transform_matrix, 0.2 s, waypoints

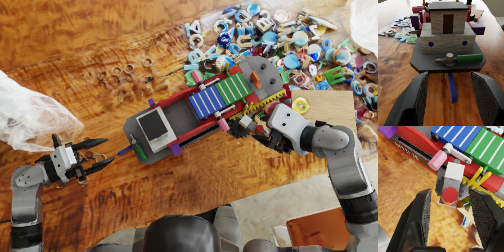R 275 -147 159, 31 66 -68, 91 -42 0, 36. L 226 187 106, 44 -87 -21, -89 -45 -2, 40. Camera 117 -2 846, 23 1 -97, 4 -100 0
right matrix: 0.283 0.907 0.312 0.275 0.617 -0.421 0.665 -0.147 0.734 0.004 -0.679 0.159; gripper: 0.036
left matrix: 0.077 -0.894 0.441 0.226 -0.193 -0.447 -0.873 0.187 0.978 -0.018 -0.207 0.106; gripper: 0.040

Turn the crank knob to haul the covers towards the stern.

right matrix: 0.283 0.907 0.312 0.275 0.616 -0.421 0.666 -0.147 0.735 0.004 -0.678 0.159; gripper: 0.031
left matrix: 0.076 -0.895 0.440 0.226 -0.192 -0.446 -0.874 0.187 0.978 -0.018 -0.206 0.106
